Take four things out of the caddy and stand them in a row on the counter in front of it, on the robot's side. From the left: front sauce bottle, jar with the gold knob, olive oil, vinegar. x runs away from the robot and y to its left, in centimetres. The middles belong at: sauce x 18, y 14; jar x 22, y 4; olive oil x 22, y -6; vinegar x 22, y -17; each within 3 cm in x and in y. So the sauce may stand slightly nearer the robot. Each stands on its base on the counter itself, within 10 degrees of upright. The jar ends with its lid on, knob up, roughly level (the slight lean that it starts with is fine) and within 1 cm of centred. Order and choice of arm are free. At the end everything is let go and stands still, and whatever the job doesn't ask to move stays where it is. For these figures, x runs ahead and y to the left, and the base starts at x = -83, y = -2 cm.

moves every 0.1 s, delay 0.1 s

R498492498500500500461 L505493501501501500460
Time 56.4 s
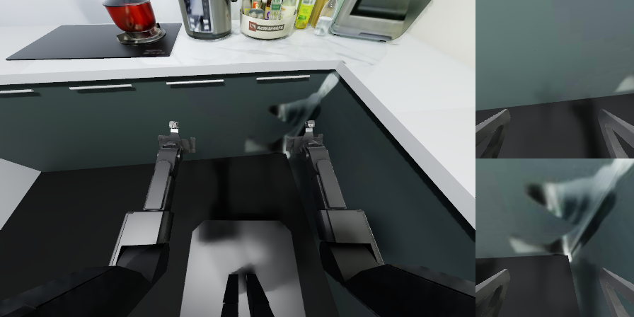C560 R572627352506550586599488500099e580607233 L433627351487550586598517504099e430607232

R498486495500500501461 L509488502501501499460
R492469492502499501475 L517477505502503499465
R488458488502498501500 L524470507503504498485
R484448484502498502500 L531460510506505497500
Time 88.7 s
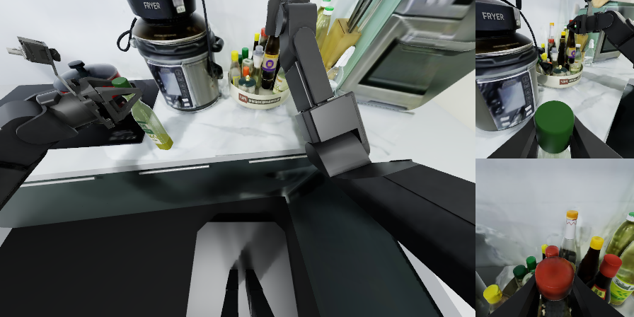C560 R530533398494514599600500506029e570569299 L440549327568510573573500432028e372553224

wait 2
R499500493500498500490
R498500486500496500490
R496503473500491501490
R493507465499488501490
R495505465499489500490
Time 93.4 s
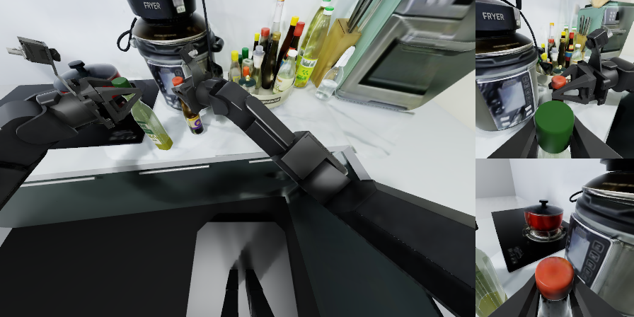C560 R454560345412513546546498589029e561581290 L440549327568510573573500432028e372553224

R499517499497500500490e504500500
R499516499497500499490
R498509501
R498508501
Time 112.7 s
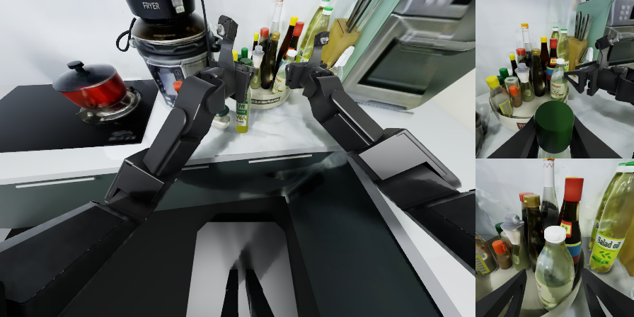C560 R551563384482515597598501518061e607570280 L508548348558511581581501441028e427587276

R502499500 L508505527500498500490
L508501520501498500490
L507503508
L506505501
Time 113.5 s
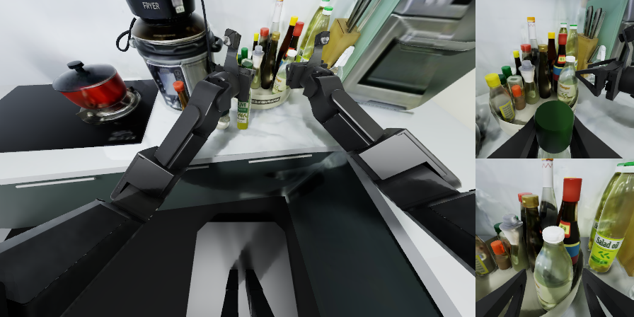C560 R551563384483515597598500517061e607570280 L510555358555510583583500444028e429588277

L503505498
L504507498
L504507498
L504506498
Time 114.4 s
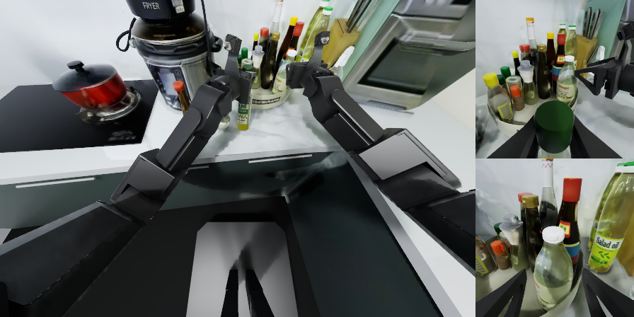C560 R551563384483515597598500517061e607570280 L510556357556508583583501444028e429588276

L502505499
L502505499
L501505499
L501504499
R499498505 L501504499
R497496510 L501504499
R496493521 L501504500
R491489530 L501504500
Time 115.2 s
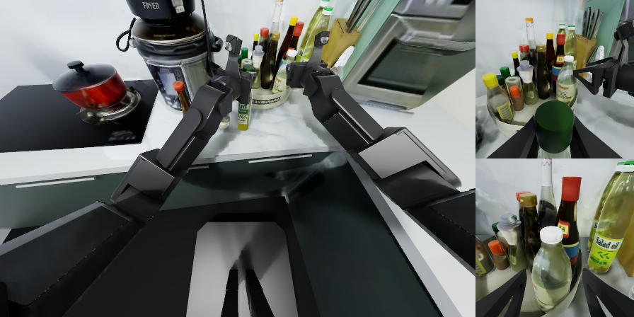C560 R551563386483515597599500517061e606569281 L510556357556508583583501444028e429588276

R491491532 L501504499
R493498531 L501504500
R496504522 L501504500
R496505514 L501504500
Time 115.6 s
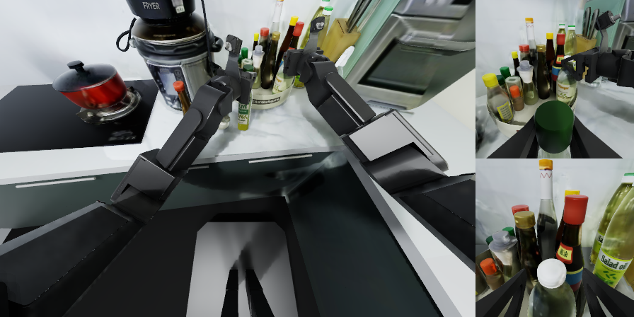C560 R550559398484514598599500516061e601566289 L511556357556508583583501444028e429588276

R495503508 L501504500
R494501507 L501504500
R493499505500499501460 L501504500499501501523
R492499502500499501460 L500504500499500501523
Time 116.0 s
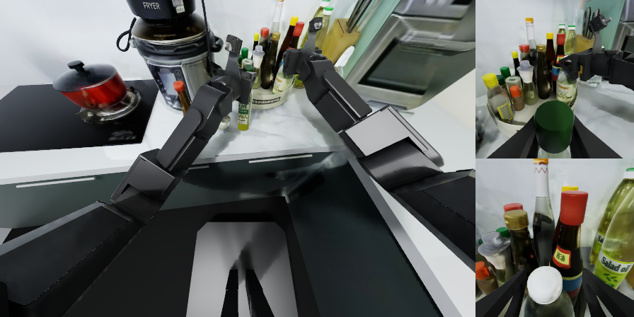C560 R550560400484514598599500516054e600565290 L511556357556508582583501444028e429588276

R493500501500499500460 L500504500499500501520
R495501501500499500469 L499494500
R495501501500499500470 L498490501
R495501501500499500470 L499491501
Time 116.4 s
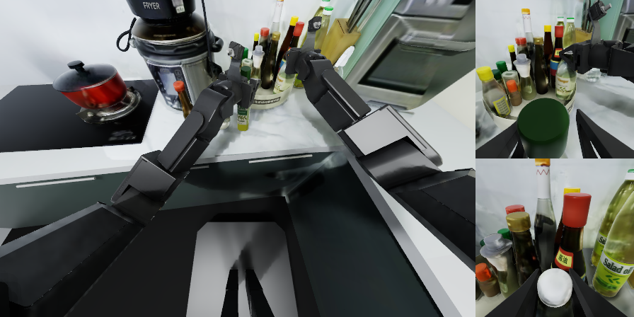C560 R550560401484514598599500516031e599565290 L512559357556511582582501443048e429589275

R495501501 L499493500
R495494499 L496493496
R494487497 L493492492
R493473495 L486491481
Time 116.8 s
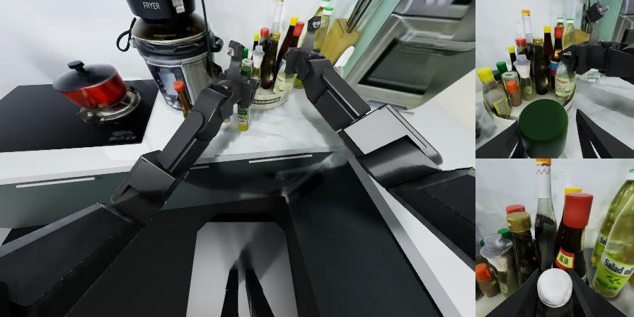C560 R549560401484515598599500516031e599564291 L511558356557510582582501443048e429589275

R491459493 L480492473
R492455495504499500490 L484496476
R495446496506499501490 L485496475
R496443496507499501490e500488507 L482496472499501500500
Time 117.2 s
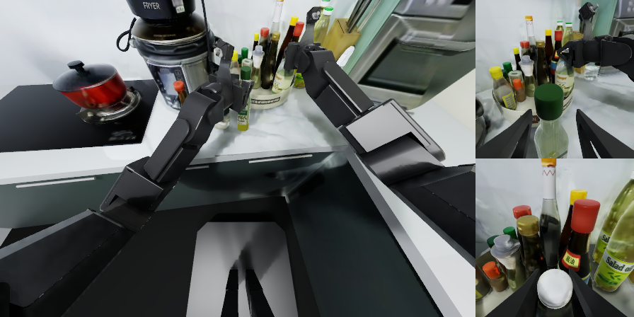C560 R547556399484521597599501516031e599562292 L506556348556510582582502443048e423590270

R496444495507499501490e500488507 L480498469
R500454497506500502490 L486498480
R498461497506499501490 L491498483499501500500
R499466497506499501490 L490500484
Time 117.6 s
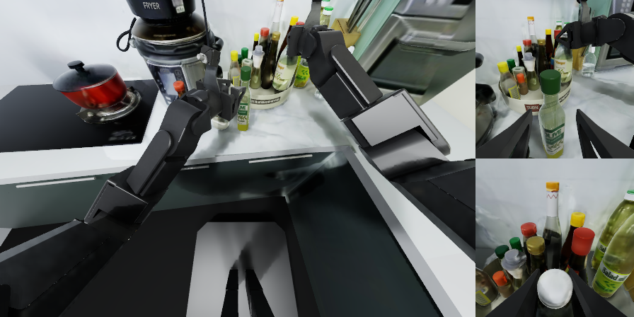C560 R545546398483520597599500517031e599559294 L500555339557512581582502442048e417591263

R500468498506500502490 L489500483498500500500
R501469498505500502490 L491501486
R500468498505500501490 L494499488
R500468498506500501490 L493501490
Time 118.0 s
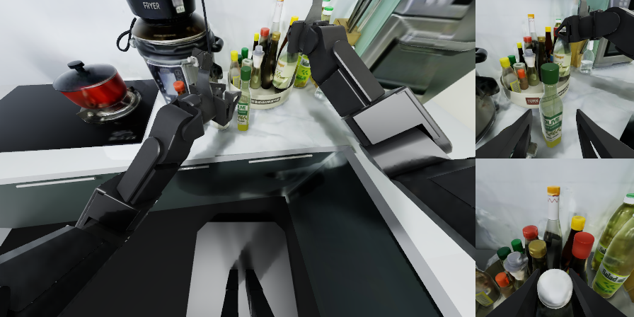C560 R545544398484520597599500517031e599558295 L497555335557513581582501442048e414591260

R500470498506500501490 L495502493
R500473498506499501490 L496501493499501500500
R500475498506499501490 L496501493
R501475498506500501490 L494501492499500501500
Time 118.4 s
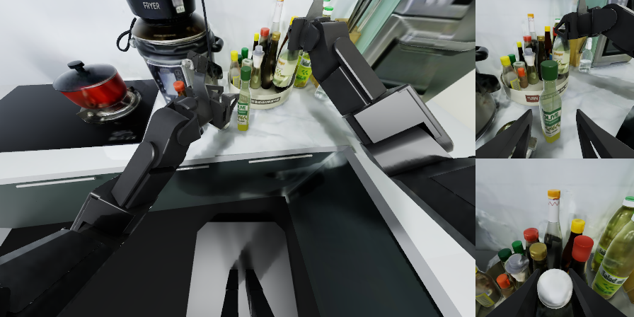C560 R545543398483520597599500517031e599557295 L495555332558513581581501442048e413591258

R502475498505500502490 L495502492
R502478499504500501490 L497500494
R502485500503500501490 L497501497
R501495500 L498501498
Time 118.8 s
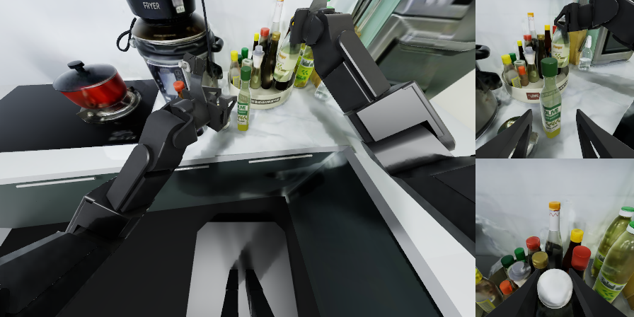C560 R545537397483516597598501517031e599556296 L494555331558514581581501442048e411590257

L498501498
R501502500 L499501498
R501502500 L499501498
R501502500 L499501498
R501502500
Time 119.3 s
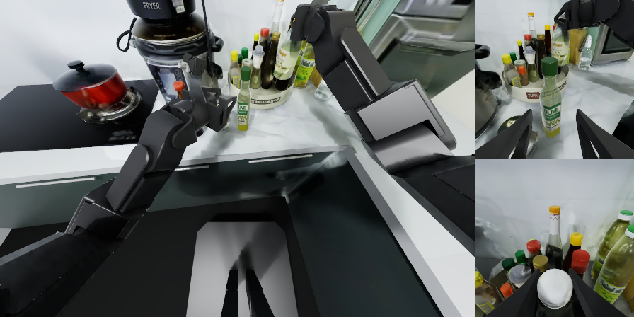C560 R545536397483515597598501517031e599556296 L494555330558514581581501442048e411590257

R501502500
R501502500
R500502500
R498502493
R496502487
R490500474
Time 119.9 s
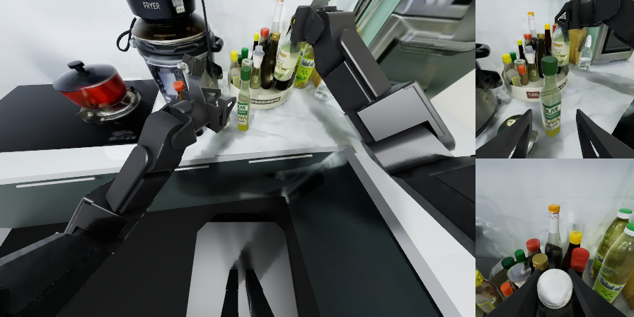C560 R544537395483515597599501517031e599557295 L494555330558514580581501442048e411590256

R489498466
R488497466
R486499465501498498490
R486500463
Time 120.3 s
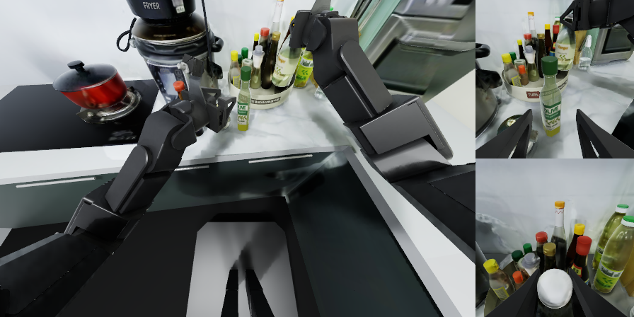C560 R542536383485515598599502515031e601561292 L494555330558514580581501442048e411590256

R484502460500497499490
R488502473
R488504473e500510492
R491508469e499513491
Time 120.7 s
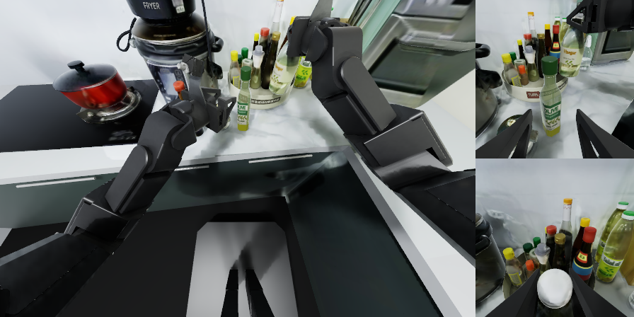C560 R538536373483515598599501517031e602564289 L494555330558514580581501442048e411590256

R485511462
R486509474
R488517484500497499490
R493529488
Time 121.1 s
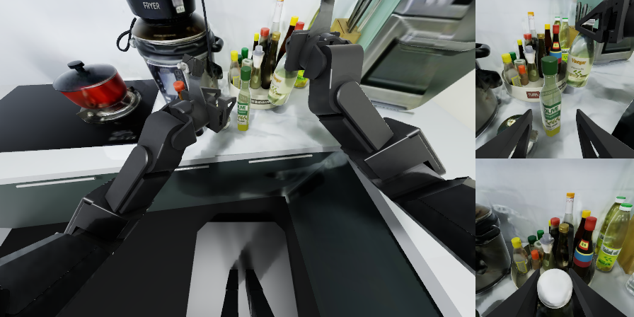C560 R536538362483514598599501517031e601569286 L494555330558514580581501442048e411590256

R493542485
R493535489497498498490
R496530494498498498490
R500524499
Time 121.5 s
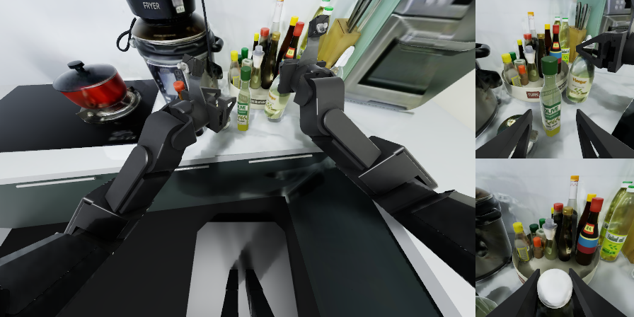C560 R533550358482513597598501518031e601576279 L494555330558514580581501442048e411590256

R502534499e500516482
R502538499496501498490e499516483
R502529500497501500490
R500517502
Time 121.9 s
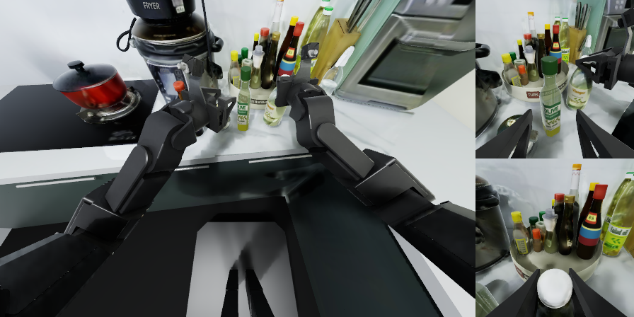C560 R534560358482515597598500518031e602580274 L494555330558514580581501442048e411590256

R499513501
R500516500
R500515500
R499513501
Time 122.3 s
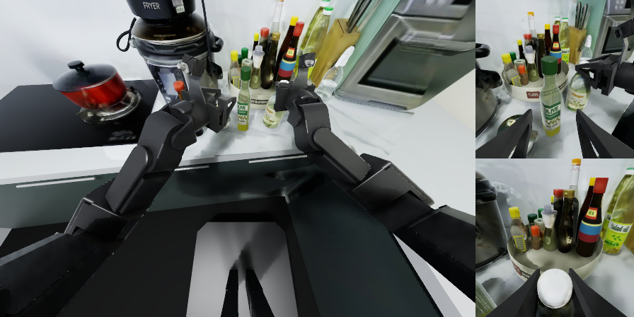C560 R535564358482514597598500518031e602582272 L494555330558514580581501442048e411590256

R499511501
R499513500
R498512499
R499511500
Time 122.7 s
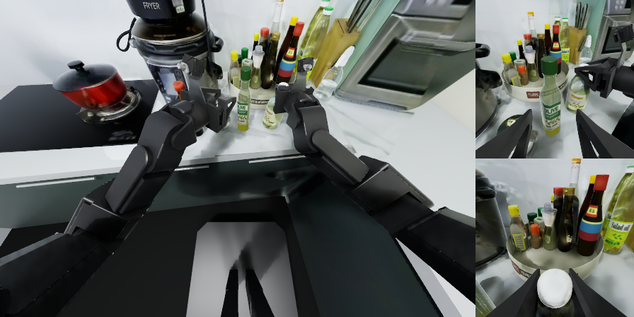C560 R535565358482512598598500518031e602582271 L494555330558514580581501442048e411590256

R499510500
R499510500
R499510500
R499510500
R499509500
R499509500
R499508499
